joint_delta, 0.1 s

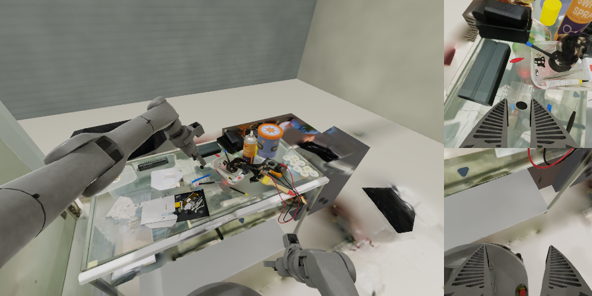R joints -75 0 0 -113 0 -69 0, 331 -226 -191, 33 0 -95, 0 -100 0, 119. L joints -7 19 50 -52 -3 54 -52, 702 127 46, 28 -30 -91, -76 -65 -2, 45. Base. Camera 52 24 655, 78 0 -63, 0 -100 1

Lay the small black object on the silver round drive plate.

L509486482507496516532501 B500500500
